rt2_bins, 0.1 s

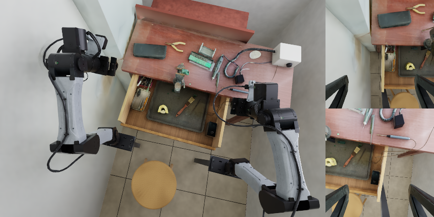R 264 -238 249, 42 5 -91, 15 -99 1, 84. L 277 355 328, 50 -1 -86, 1 -100 2, 98. Camera -6 45 962, 24 6 -97, 23 -97 0

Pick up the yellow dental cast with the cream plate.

0 127 138 122 127 128 130 40 128 128 128 128 128 128 0
